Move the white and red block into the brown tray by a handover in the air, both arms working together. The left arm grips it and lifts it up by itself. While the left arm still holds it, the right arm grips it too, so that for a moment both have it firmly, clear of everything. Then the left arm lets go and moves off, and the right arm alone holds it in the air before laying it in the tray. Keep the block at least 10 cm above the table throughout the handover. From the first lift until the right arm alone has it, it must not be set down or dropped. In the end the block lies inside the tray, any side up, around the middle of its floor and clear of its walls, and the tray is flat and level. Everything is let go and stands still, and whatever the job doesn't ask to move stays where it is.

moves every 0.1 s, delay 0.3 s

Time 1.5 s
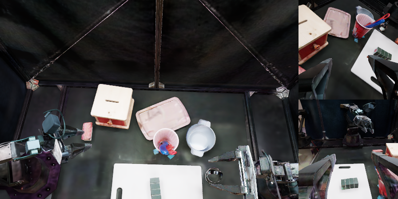C563 R541682286400501501501500600061 L444708322579550536555468423060

L491516517493485511500
L492515517492484510500
L492516518493484511500
L493516517492483511500
L493515516492483510500
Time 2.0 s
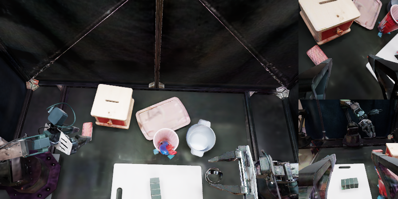C563 R541682286400501501501500600061 L439718330557568545578472444060

L494516514492483510500
L495514513493484510500
L498508510496489507500
L499507508496490506500
L501505508496489505500
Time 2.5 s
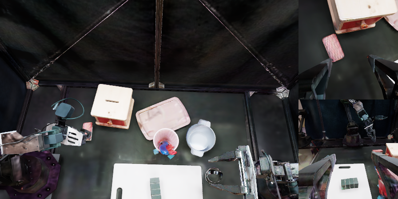C563 R541682286400501501501500600061 L434728335532583546593481469060

L499506507495489506500
L501505506496490505500
L501504505496490505500
L502503504496490505500
L502502504497491504500
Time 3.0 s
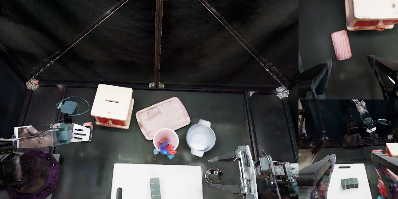C563 R541682286400501501501500600061 L433733337516589543598490486060

L501502504497491505500
L502500503496491505500
L502498503498493503500
L503496504500496500500
L503495503
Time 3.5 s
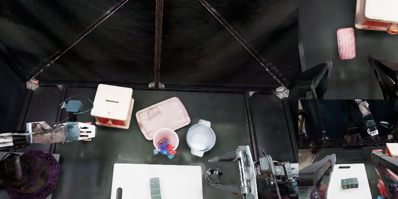C563 R541682286400501501501500600061 L432737338502593538600499499060

L503495503
L504495503
L503495503
L502496502
L502496502
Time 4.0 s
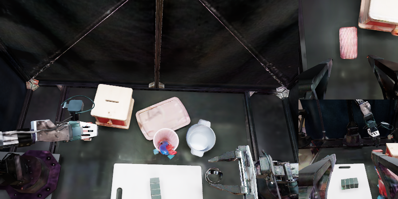C563 R541682286400501501501500600061 L432738338498593536600501503060

L501497501
L501498501
hold
hold
hold
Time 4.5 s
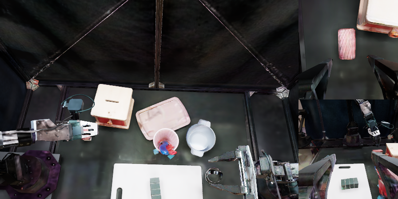C563 R541682286400501501501500600061 L432736339498593536600500504060

L498506502
L495511505501499500500
L495521503501500500500
L492529500500502502500
L493532498500504502500
L493532497500503502500
L493532497499502502500
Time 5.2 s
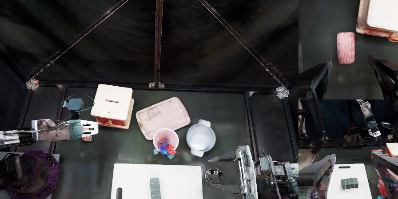C563 R541682286400501501501500600061 L433739340500592538600498504060

L493532497499502503500
L493530496
L492527496
L492522495
L493517496
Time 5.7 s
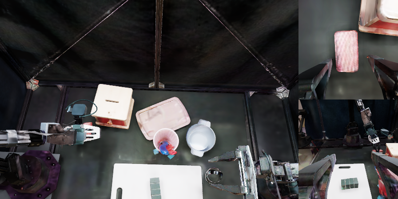C563 R541682286400501501501500600061 L433751341501592539600498501060

L492512495499500502460
L491509495498500502460
L492506495498500502460
L492505495498500502466
L491505495499500502466
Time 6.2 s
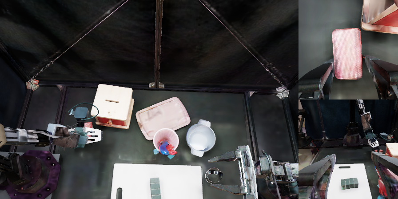C563 R541682286400501501501500600061 L433757341501592539600498501041

L492505495499500502466
L496485487498504503490
L500466478497508504490
L510459477499515499490
L519462478501519495490
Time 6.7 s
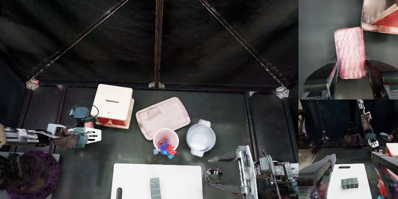C563 R541682286400501501501500600061 L433757340501592539600499500035

L524468480502521493490
L526470481503522493490
L529471482503523492490
L531472483504523491490
L533473482504522490490
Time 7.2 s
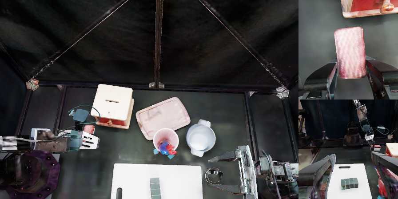C563 R541682286400501501501500600061 L437742332512592538597498476035

L536473481504522489490
L537473481504522489490
L538473481504522488490
L539473481504521487490
L540473482504520487490
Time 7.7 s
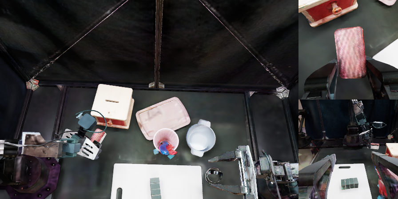C563 R541682286400501501501500600061 L449732324535587535583489445035

L530480487503514490490
L530481486503513490490
L534479485504515488490
L530482486503513490490
L532481486503512489490
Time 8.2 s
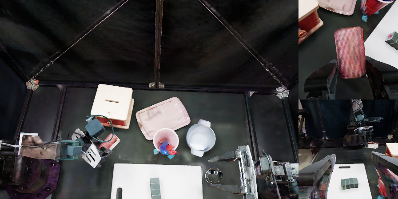C563 R541682286400501501501500600061 L462723317556578527563481424035

L536479484504514488490
L532481485504512489490
L533480484504512488490
L537477483504513486490
L534478484504511487490
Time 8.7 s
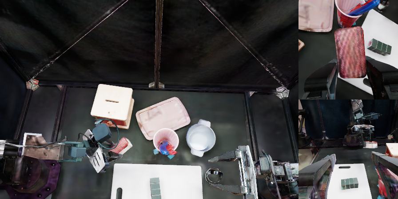C563 R541682286400501501501500600061 L473717312571568519545478413035

L535478484504510486490
L537477482505512485490
L534478484504513487490
L522485489503509491490
L511490494501504495490
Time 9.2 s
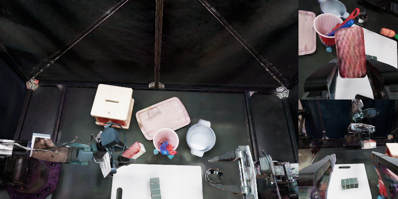C563 R541682286400501501501500600061 L486710306583555511528476407035

L506491498500501497490
L504493500
L504492500
L504494500
L503494500
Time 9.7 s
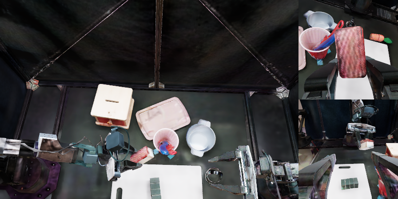C563 R541682286400501501501500600061 L492707302588548504517476404035

L502496499
L502497500
hold
hold
hold
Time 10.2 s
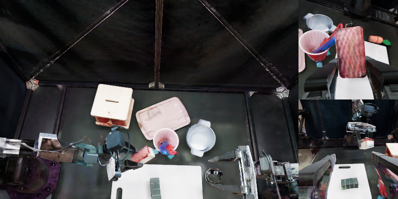C563 R541682286400501501501500600061 L493706302589546504516476404035

hold
L512495494503504496490
L525490490506508491490
L534485487506509488490
L537482486505507486490
L530485487503505489490
L530485484503505488490
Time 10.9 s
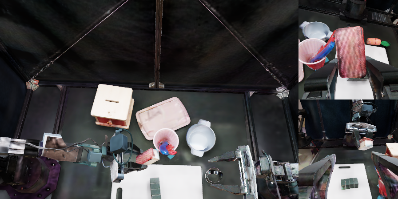C563 R541682286400501501501500600061 L498704300591541500508481402035

L533485482505505488490
L529485483505505489490
L529484483504503488490
L528484484504502488490
L526484485504502489490
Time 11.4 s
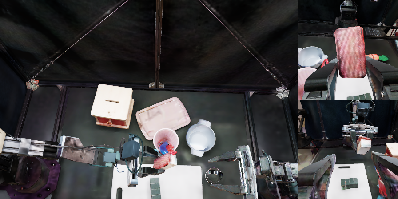C563 R541682286400501501501500600061 L512698296597524496498489401035

L519487487502502492490
L515488489502501493490
L513489490502501494490
L511491489502501495490
L509490491501501495490
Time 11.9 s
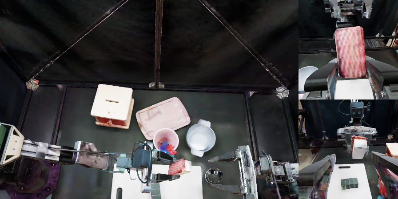C563 R541682286400501501501500600061 L523694291599511495495496400035

L507490491501501496490
L507491492501500496490
L507491492501501496490
L507491490501501496490
L504491491501501497490
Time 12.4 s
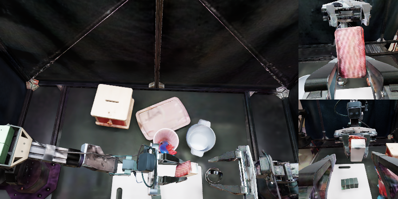C563 R541682286400501501501500600061 L528692290600505495495500400035

L501493492
L499493494
L499494495
L499494494
L499494494
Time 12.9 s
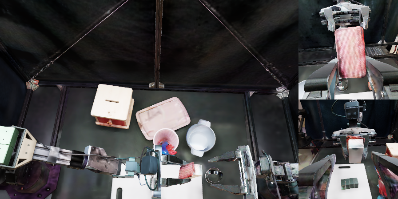C563 R541682286400501501501500600061 L530691288600503496496502400035

L499494495
L499495497
L499496500
L499495500
L499495501
L499496501
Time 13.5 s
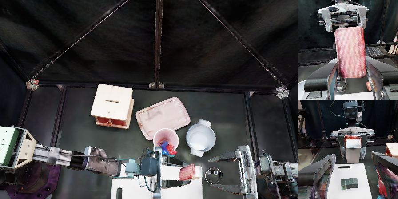C563 R541682286400501501501500600061 L530691287600502495495501400035

hold
hold
hold
R492502499500500508500
R485503499500500516500
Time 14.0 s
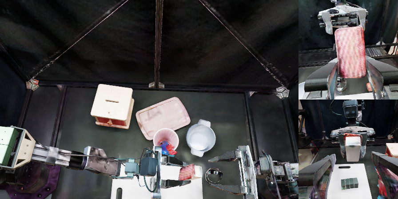C563 R541682286400501501501500600061 L530689287600502495495502400035

R488505499500500512500
R490505499500500512500
R489504500500500513500
R488504500499500513500
R494502501500500508500
R496502500499499507500
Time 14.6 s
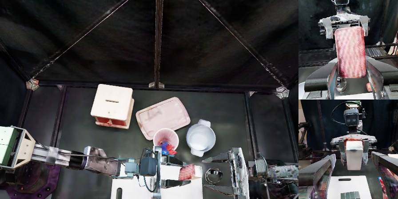C563 R536682286402482501501500600061 L530689287600501495495502400035

R495502501499500507500
R494502500499500508500
R494500500500500508500
R494498500500500509500
R495496500500500508500
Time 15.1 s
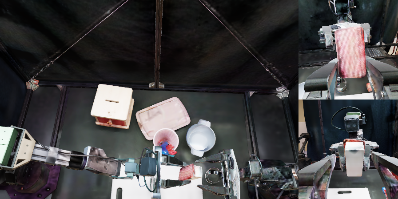C563 R532683286405469501501500600061 L530689287600501495495501400035

R498495501500500505500
R500496500
R501496500
R501495500
R501495500
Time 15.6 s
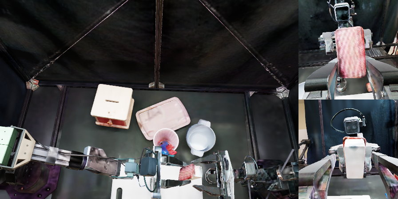C563 R529684286408462501501500600061 L530689287600501495495501400035

R501498500
R501497500
hold
hold
hold
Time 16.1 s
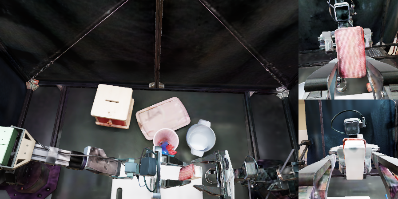C563 R529684286408461501501500600061 L530689287600501495495502400035

hold
R500501500500500500460
R500501500500500500460
R500500500500500500460
R500500499500500500470
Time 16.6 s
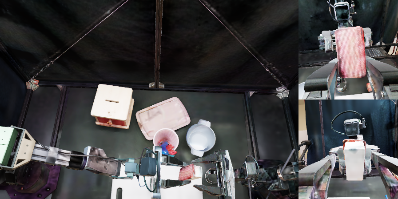C563 R529683286408460501501500600054 L530689287600501495495502400035

R500501498500500500470
R500501500500500500470
hold
hold
hold
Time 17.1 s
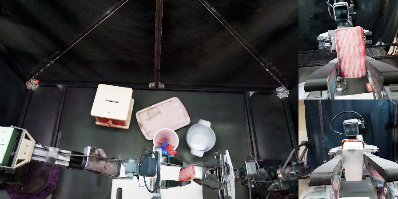C563 R529683286408460501501500600031 L530689287600501494494502400035

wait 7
L500501500500500500528
L500500500500500500528
L500500500500500500523
L500500500500500500505
hold
hold
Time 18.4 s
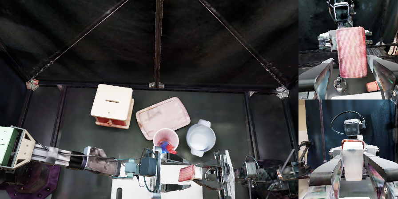C563 R529683286408460501501500600031 L530689287600501494494501400058

hold
L493499500
L486499500
R507493503500501500490 L476497501
R514486507500502500490 L471497500
R513486522498507495490 L470494499
R508489535496510490490 L472493500
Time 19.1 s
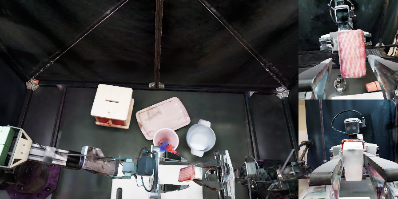C563 R530683286408460501501500600031 L527687287600500495495501400060

R504495532495509490490 L479498500
R498500534494510488490 L480498499
R493500536493510488490 L478496499
R493499531494509491490 L483497499
R491502532493509490490 L483496499
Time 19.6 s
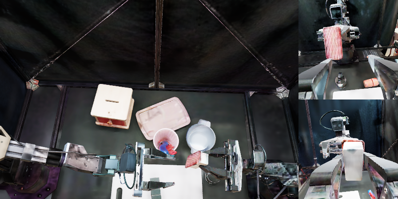C563 R534679296405470512512503599031 L516681288600499495495500400060

R488504534491509489490 L481496499
R490502531492508491490 L485498498
R490504532491509491490 L485496498
R487508533490509489490 L483495498
R489507528492507491490 L486498498
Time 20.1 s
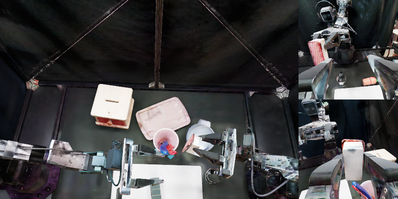C563 R531682310404489527526511596031 L508674289600499495495500400060

R488508530491507491490 L490501497
R486509534489508490490 L492505496501501503500
R489507528491507491490 L494505496501501503500
R489508529491507491490 L498510496501501503500
R487511531489508490490 L500512496501501503500
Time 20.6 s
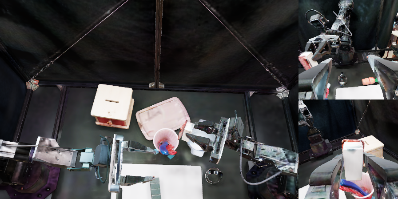C563 R527687322408508538539519590031 L502668290600498496496500400060

R489508526491507492490 L501514495501501504500
R489509527491507491490 L501514496501501503500
R487512529488508490490 L502513495501501503500
R490509525491506493490 L502512496501501503500
R490509526490507493490 L502511496500501503500
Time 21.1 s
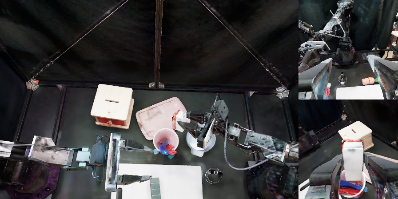C563 R523694334415529544551525582031 L501666290600498496496500400060

R487513528488507491490 L501509498
R490507522490506493490 L501506498
R490509522489506493490 L501503499
R489512524488507491490
R488520528486509489490
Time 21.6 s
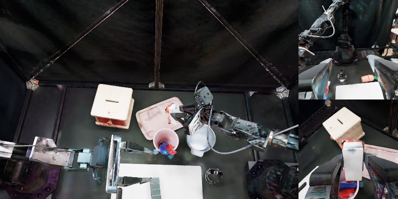C563 R519703345426549546564530571031 L501669289600501495495501400060

R488521528485510488490
R489521525486509487490
R490521524486509487490
R491520521486509487490
R492519520486510487490
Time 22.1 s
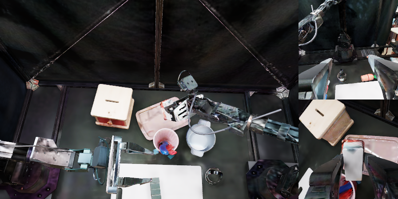C563 R515714354441571540576532556031 L501670289600501495495501400060

R494519517486510487490
R495518515487510487490
R496516512488509487490
R496512510489508488490
R497504508493506492490
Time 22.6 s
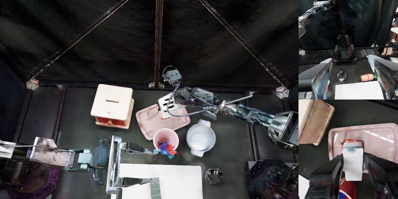C563 R512728361464590526589525537031 L501670289600501495495501400060

R498502507494506493490
R497499506495506493490
R498498506495506494490
R499496505496505495490
R498494506496505495490
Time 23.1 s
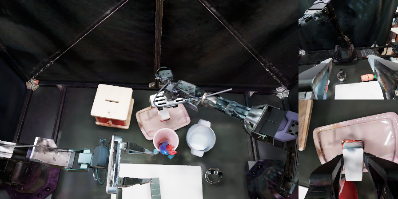C563 R512738363484598512596513525031 L501670289600501495495501400060

R498495505495505494490
R498494505495506493490
R499493504496506494490
R499489504498504497490
R498487505
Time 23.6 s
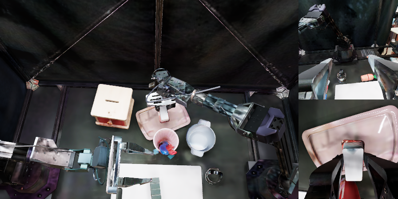C563 R512743363497600503598503518031 L501670289600501495495501400060

R497486505
R498485505502501503490
R499485505502501503490
R498484505502501503490
R499486504502501502490
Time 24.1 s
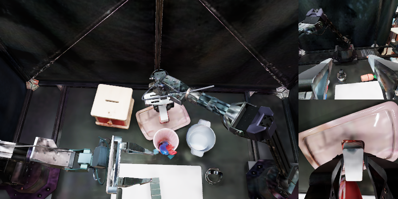C563 R512744363503600498599497515031 L501670289600501495495501400060

R497486503502501502490
R498489502
R499494501
R500498500
hold
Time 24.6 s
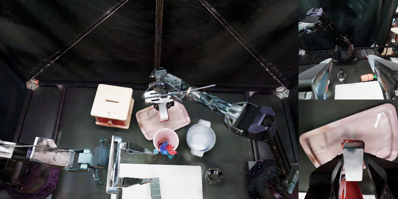C563 R512742364501600499599499514031 L501670289600501495495501400060

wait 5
R502505497
R503510494
R504518493
R503524494
R502525496
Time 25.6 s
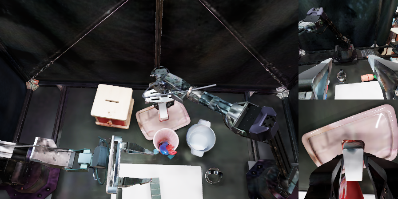C563 R512741364501600500599499513031 L501670289600501495495501400060

R501525495
R501525495
R502527495
R503525495
R504521495
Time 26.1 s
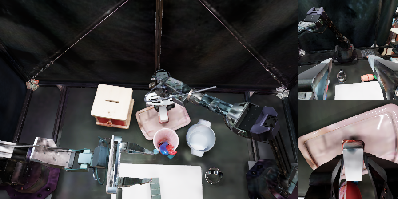C563 R512747364499600501599501513031 L501670289600501495495501400060

R504518495498499498528
R504517494498499498528
R504515494498499498523
R503513495498499498505
R503512496498499497500
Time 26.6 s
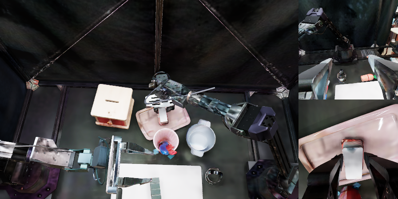C563 R512750364498600502599501513043 L501670289600501495495501400060

R503512495498499497500
R502509496
R501494497
R501482498
R500467498
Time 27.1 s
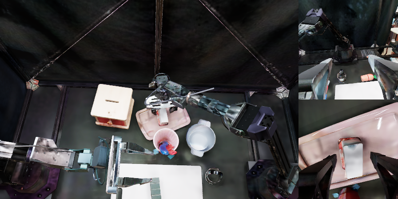C563 R513753363500600501599500513057 L501670289600501495495501400060

R496451501
R495442502502499503500
R495441501502499503500
R497457501
R496475501
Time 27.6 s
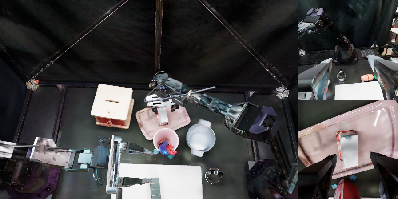C563 R514745362503600498599497513057 L501670289600501495495501400060

R497486501
R496488501
R497489501
R496489502
R497491500
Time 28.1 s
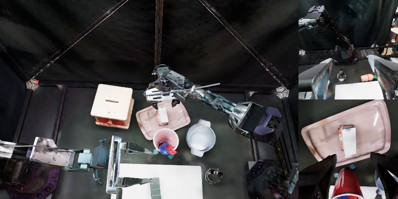C563 R514735362502600499599498513057 L501670289600501495495501400060

R498495500
R499497500
hold
hold
hold
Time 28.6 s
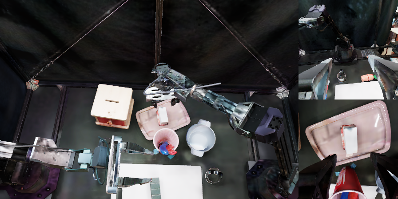C563 R513732362501600500599499513057 L501670289600501495495501400060

hold
hold
hold
hold
hold
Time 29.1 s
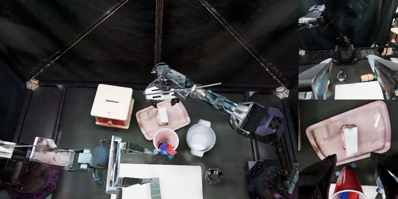C563 R513732362500600500599500514057 L501670289600501495495501400060

hold
hold
hold
hold
hold
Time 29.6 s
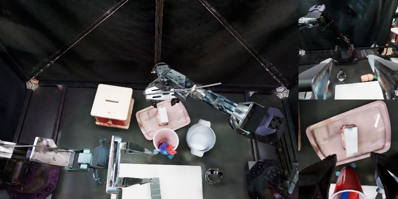C563 R513732362500600500599500514057 L501670289600501495495501400060

hold
hold
hold
